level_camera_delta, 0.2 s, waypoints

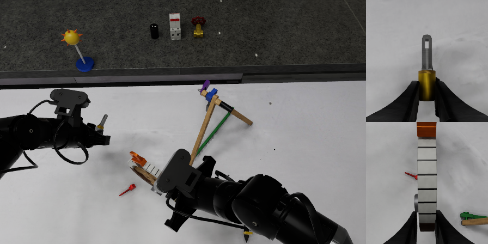R -25 526 133, -58 75 31, 51 3 86, 14. L -217 552 271, 24 86 46, 96 -12 -26, 15. Camera 710, 0 88 48, 100 0 0

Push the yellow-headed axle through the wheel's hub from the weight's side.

R503509496502496495486 L499505466494501496485
